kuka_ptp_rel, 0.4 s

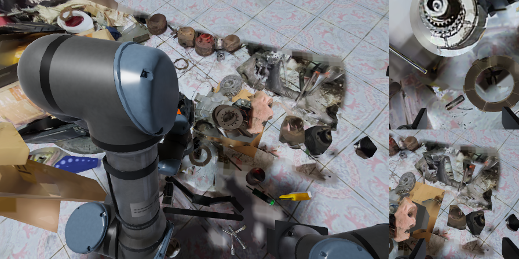R joints -71 -54 -112 -78 81 17, 376 -361 664, 45 -1 -89, -1 -100 1, 88. L joints -96 -124 -146 -5 88 -53, 297 124 107, -9 -3 -100, 72 -69 -4, 87. Camera 74 3 1008, 37 11 -92, 14 -99 -7

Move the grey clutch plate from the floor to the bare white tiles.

L: PTP_REL {A1 -1.49, A2 -5.97, A3 0.91, A4 6.95, A5 1.05, A6 -0.29}
